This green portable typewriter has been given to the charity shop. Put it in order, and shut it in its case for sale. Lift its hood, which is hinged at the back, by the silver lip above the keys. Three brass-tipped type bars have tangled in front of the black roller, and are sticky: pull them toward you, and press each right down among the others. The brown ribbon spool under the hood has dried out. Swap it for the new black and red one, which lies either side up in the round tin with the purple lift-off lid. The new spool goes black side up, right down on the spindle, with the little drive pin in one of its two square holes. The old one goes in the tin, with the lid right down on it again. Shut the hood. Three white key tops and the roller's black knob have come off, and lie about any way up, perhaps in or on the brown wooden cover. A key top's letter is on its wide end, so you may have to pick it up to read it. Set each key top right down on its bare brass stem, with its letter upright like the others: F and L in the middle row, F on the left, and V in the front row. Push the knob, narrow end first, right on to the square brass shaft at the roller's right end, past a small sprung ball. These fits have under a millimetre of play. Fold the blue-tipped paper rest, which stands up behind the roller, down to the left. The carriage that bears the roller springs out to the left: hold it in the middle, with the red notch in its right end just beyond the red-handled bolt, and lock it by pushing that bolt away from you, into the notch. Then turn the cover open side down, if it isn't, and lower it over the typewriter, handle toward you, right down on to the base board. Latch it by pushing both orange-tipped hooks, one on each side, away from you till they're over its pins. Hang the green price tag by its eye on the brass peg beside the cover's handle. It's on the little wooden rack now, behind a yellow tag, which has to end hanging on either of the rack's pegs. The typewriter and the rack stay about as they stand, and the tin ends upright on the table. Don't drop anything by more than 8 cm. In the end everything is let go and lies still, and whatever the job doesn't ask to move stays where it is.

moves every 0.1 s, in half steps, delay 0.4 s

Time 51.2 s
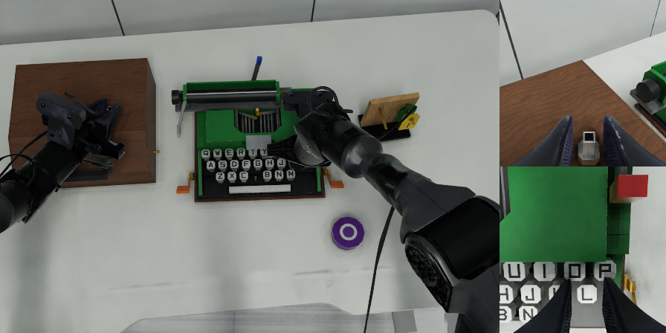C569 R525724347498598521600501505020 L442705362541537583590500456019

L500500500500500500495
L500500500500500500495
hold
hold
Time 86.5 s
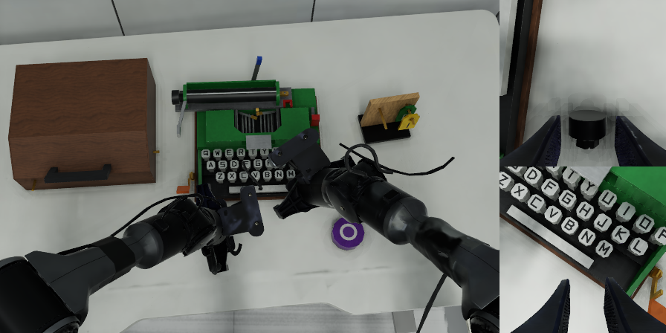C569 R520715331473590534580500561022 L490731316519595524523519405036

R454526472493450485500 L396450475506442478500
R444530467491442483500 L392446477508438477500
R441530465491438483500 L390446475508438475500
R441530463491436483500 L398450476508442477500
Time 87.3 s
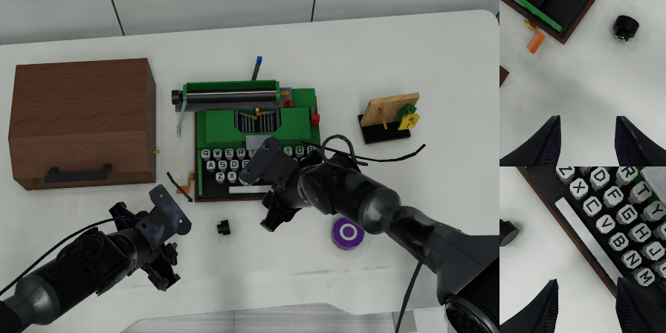C569 R509718328471593522552496585039 L465713307521591537566515426036

R447530464491438483500 L457488484500478494500
R455526466491446485500 L473496488498484494500
R460524469491452485500 L479498490498488496500
R472520474493464489500 L485502493498492498500
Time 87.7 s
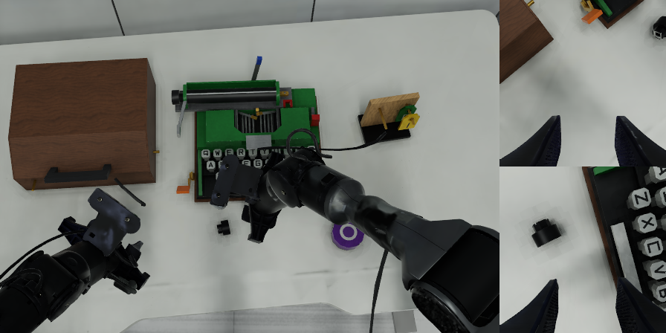C569 R499722323474596510519495598039 L453705305519587546583511445036

R482516478495472492500 L491504493
R491514483495482494500 L493506493
R493512485497486494500 L493506493
R497510488496492496500 L493506493
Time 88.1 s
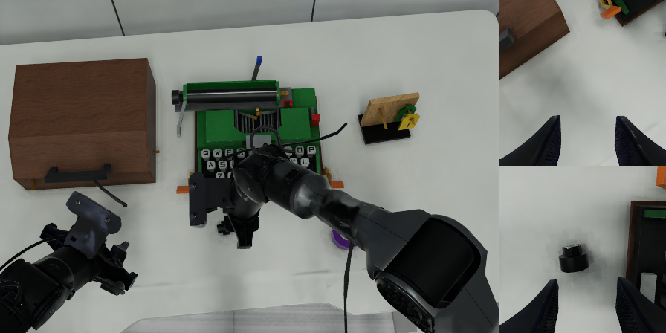C569 R491725320479598500490498599039 L449703304518586548587509451036

R499510488496494496500 L495504494
R503510490496496496500 L496504496
R503510490496496498500 L498502498
R503508490
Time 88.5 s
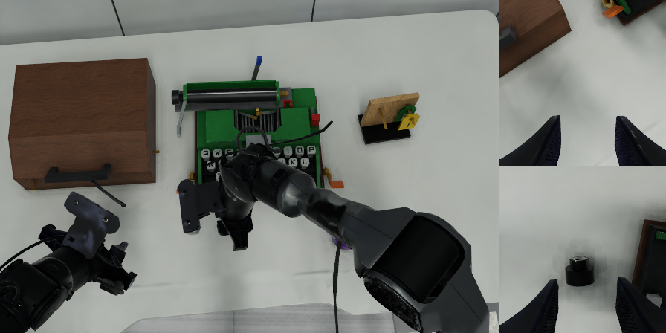C569 R489725319481598498481499598039 L449703303518586548587509452036

R503508492
R503508492
R502506494
R500504494
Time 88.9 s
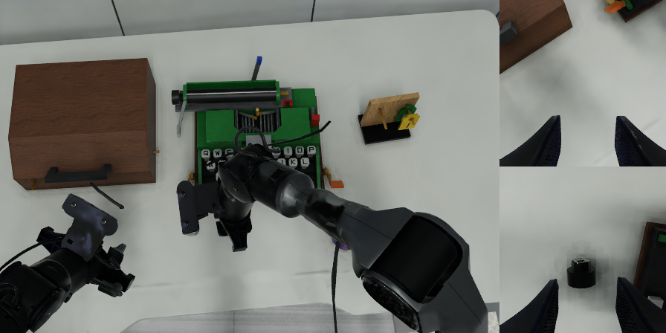C569 R489726318481598497480499598039 L448704303517586548588509453036

R500502496
hold
hold
hold
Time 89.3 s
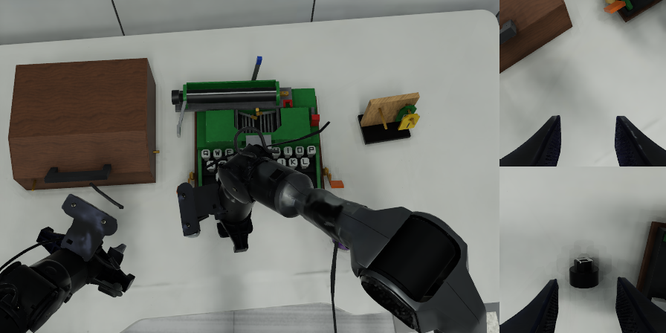C569 R489726318482598496479500598039 L448704303517586548588508453036

R502516498
R502530498
R502536500
R500532504
R498524506
R497518508
R497518508
R497518508
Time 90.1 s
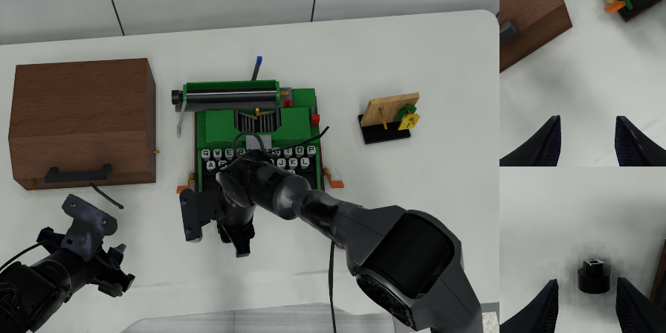C569 R490731316484599494479503598039 L448704303517586548588508453036

R497518508
R497514508
R497508508
R497502508
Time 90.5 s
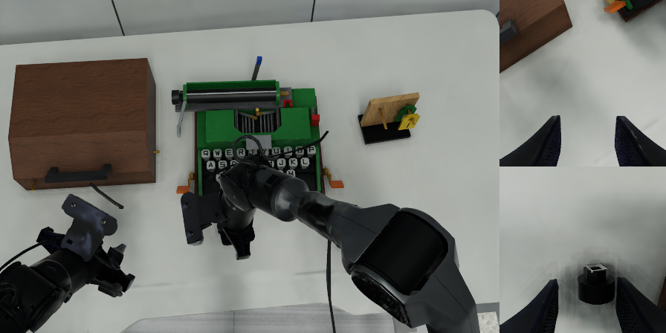C569 R490734316484599494478503598039 L448704303517586548588508453036

R499500508
R499500508
R500500506
R500500504
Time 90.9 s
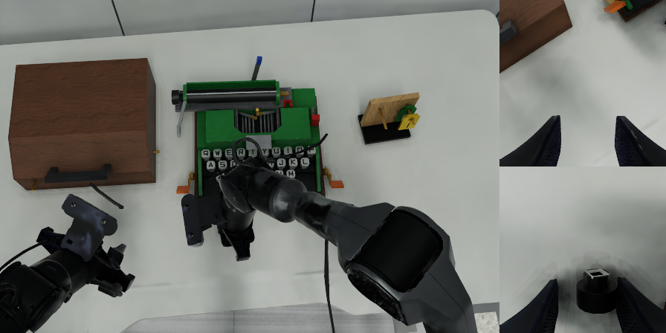C569 R490736316484599494478503598039 L448704303517586548588508453036

hold
hold
R500500500500500500492
R500500500500500500492
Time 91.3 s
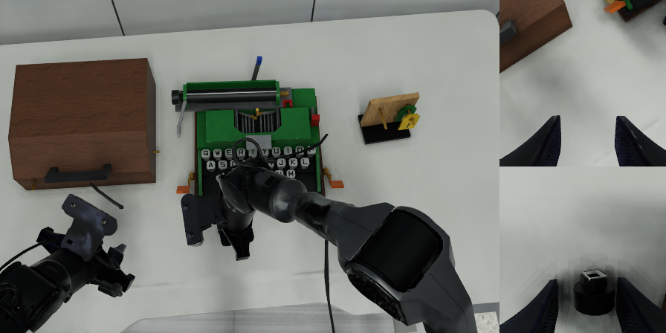C569 R490736316483598495478502598039 L448704303517586548588508453036

R500500500500500500485
R500500500500500500485
R500500500500500500486
R500500500500500500488
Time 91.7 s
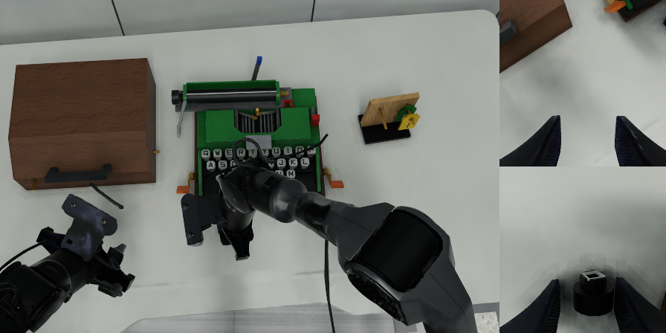C569 R490736317483598495478501598034 L448704303517586548588508453036

R500500500500500500492
R500500500500500500492
R500500500500500500492
hold
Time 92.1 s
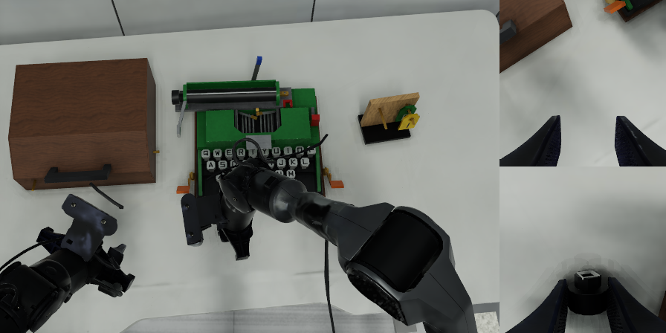C569 R490736317483598495478501598026 L448704303517586548588508453036

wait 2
R500478500
R500456500
R511422509
R520392522
R531388539504502500490
R538394547506502498490
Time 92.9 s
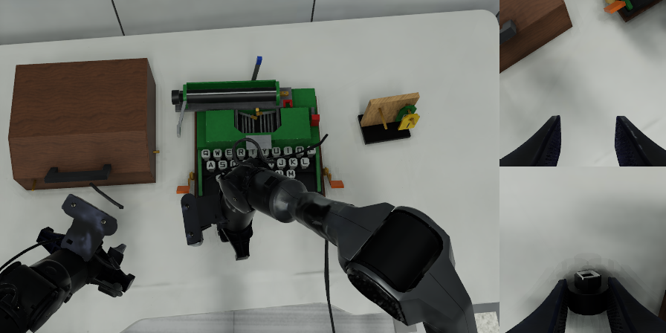C569 R490736317483598495478501598026 L448704303517586548588508453036

R547422564512502499490
R552442578516504499490
R562458605522506502490
R570466626526510502490
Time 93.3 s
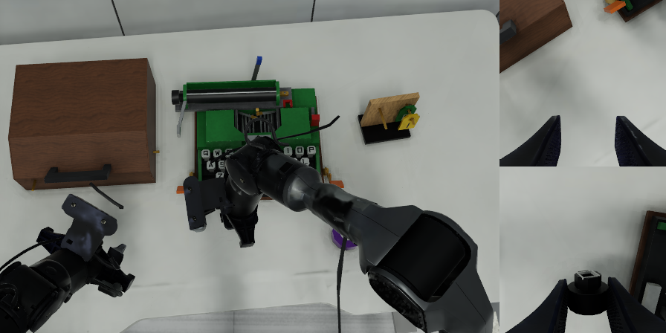C569 R492722320482598495479501598026 L448704303517586548588508453036

R576466645532510503490
R578466655534512503490
R578470655534510503490
R576472651534510503490
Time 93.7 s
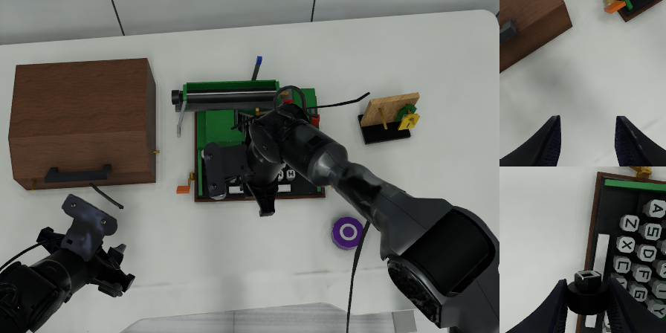C569 R501714333482598502483495598026 L448704303517586548588508453036

R567474632530510502490
R559476617528508502490
R541488590522506502490
R529498569518504499490
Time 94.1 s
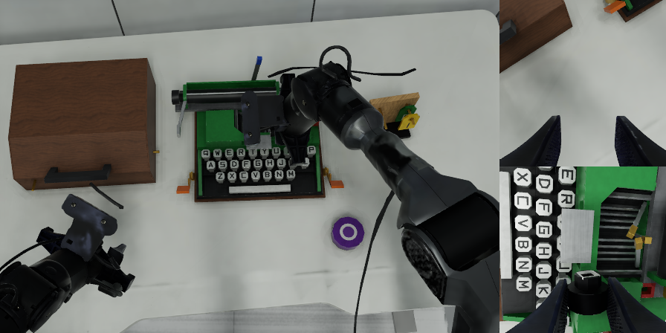C569 R514710356481596519490479597026 L448704303517586548588508453036

R511522541512502499490
R498538522508500499490
R491540509506500500490
R492540501
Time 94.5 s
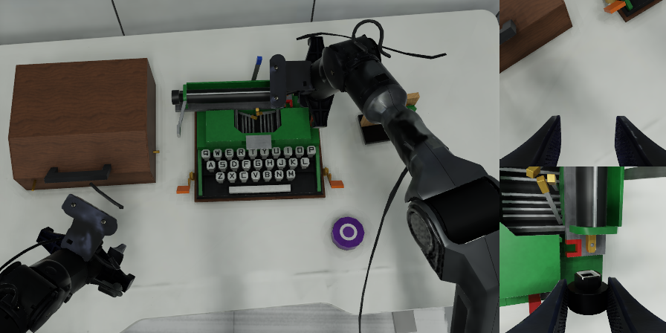C569 R523709373480593531496467594026 L448704303517586548588508453036

R490526499
R490516501
R492504501
R494500503
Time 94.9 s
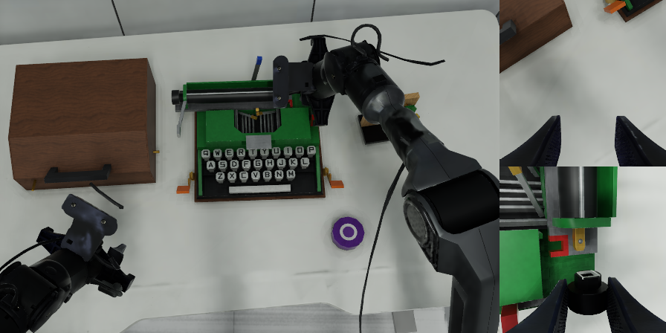C569 R524716377481592534497464593026 L448704303517586548588508453036

R496498502
R496496504
R496496502
R496496504
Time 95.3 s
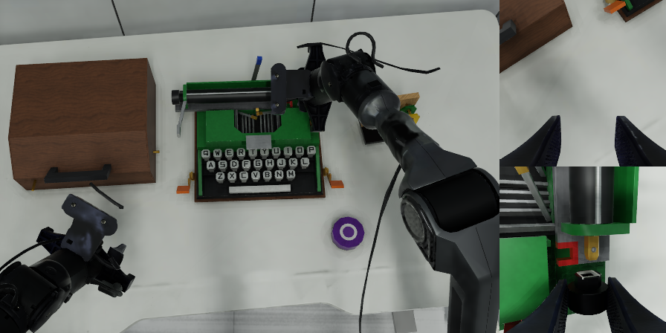C569 R523719376481592535496464593026 L448704303517586548588508453036

R496496504
R498496502
R500496502
R500496502
hold
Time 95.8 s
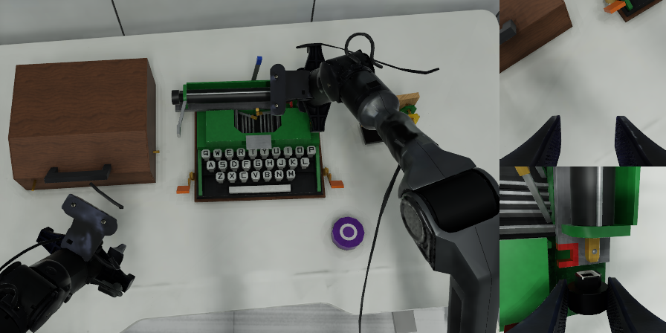C569 R523719376481592535496464593026 L448704303517586548588508453036

hold
R494500503
R490502505
R490500505
R494500503
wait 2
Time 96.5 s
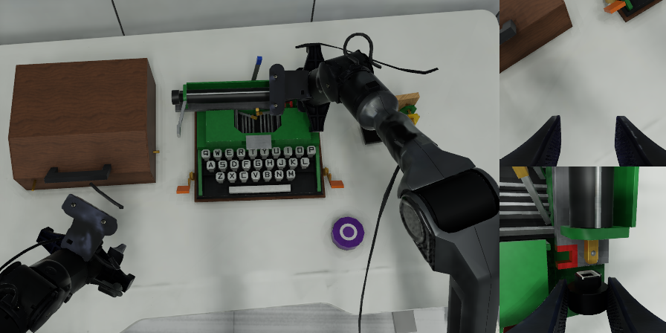C569 R522719376481591536496463593026 L448704303517586548588508453036

hold
hold
hold
hold
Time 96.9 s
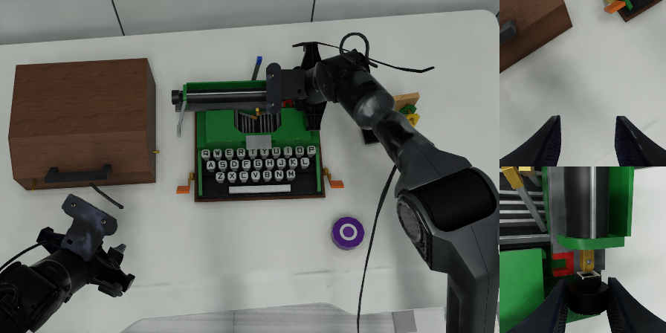C569 R521719377481591536496463593026 L448704303517586548588508453036

hold
R498502498
R496502498
R494500498
R492500499
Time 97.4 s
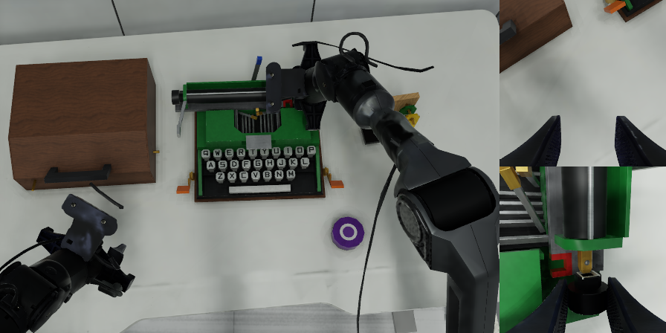C569 R521719377481591536496463593026 L448704303517586548588508453036

R492500499
R490500499
R494500500
hold
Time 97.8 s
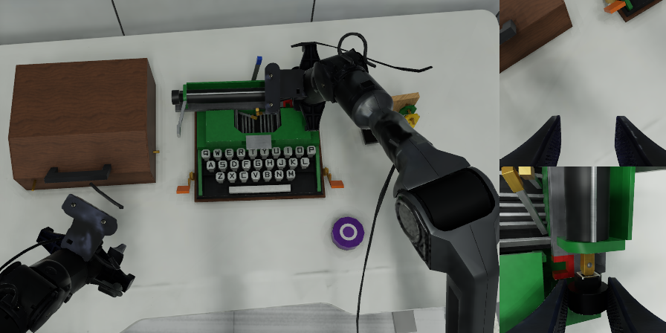C569 R521719377481591536496463593026 L448704303517586548588508453036

hold
hold
R496500500
R490500499
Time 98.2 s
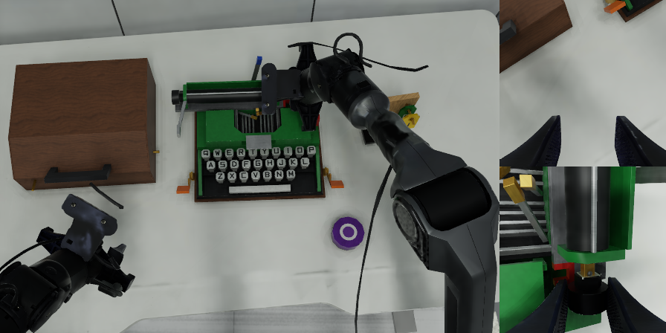C569 R519719377481591536496463593026 L448704303517586548588508453036

R486500499
R484498499
R480498498
R478500498
R482500499
R488498499
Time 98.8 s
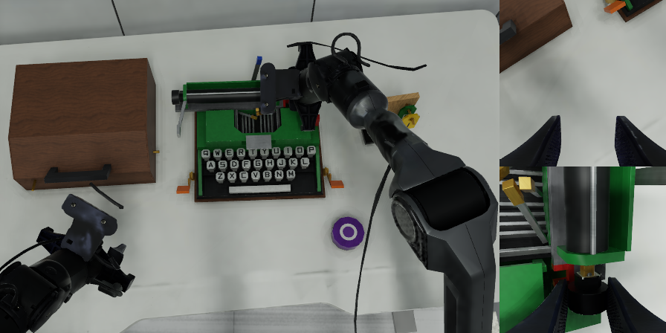C569 R519719377482592536496463593026 L448704303517586548588508453036

R494498500
R494498500
R494498500
R494498500
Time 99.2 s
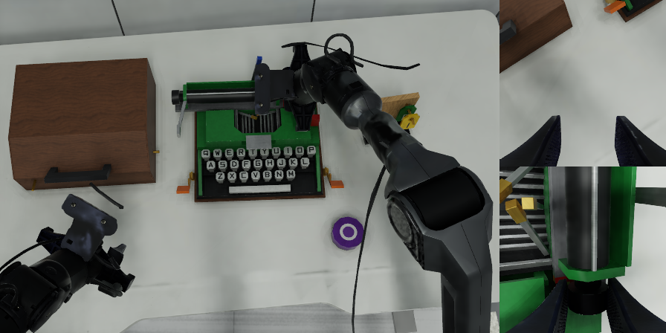C569 R517719377481592536496463593026 L448704303517586548588508453036

R496500500
R496498500
R496498500
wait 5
R498500500500500500514
R498500500500500500507
hold
R506502502
R506502502
R506502502
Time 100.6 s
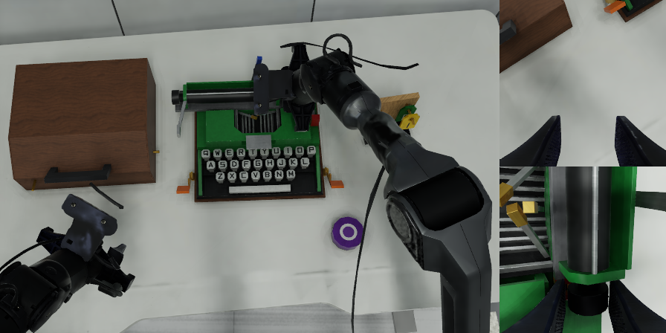C569 R516719376481591536495463593032 L448704303517586548588508453036

R506502502
R506502502
R506502502
R504502500
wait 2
R511482491
R517464483
R518450473500504502514
R515442467500506504514
R499456460499520510509
R486470455497534514500
